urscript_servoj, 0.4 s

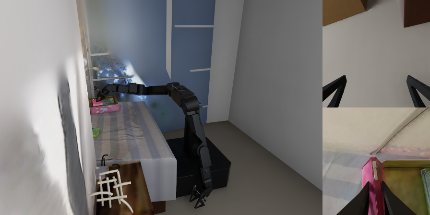R joints -79 38 57 -45 -71 5 56, 824 -381 142, 71 16 -68, 14 -99 -8, 19. L joints -8 -19 7 1 -4 0 59, 156 455 -492, 79 20 -58, 0 -95 -32, 99. Torso joints 253. Base. Camera 717 1547 796, -25 -90 -37, -96 26 0
servoj([-1.3869, 0.6672, 1.0023, -0.7915, -1.2452, 0.0841, 0.9703]) # right
rq_move(207) # right
servoj([-0.1458, -0.3314, 0.1222, 0.0101, -0.0747, -0.0065, 1.0364]) # left
rq_move(2) # left
set_torso([0.253])
set_base([0.000, 0.000, 0.0000])

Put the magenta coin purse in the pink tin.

servoj([-1.3854, 0.6789, 0.9924, -0.7254, -1.2400, 0.0429, 0.9125]) # right
rq_move(255) # right
set_base([0.000, 0.000, 0.0003])
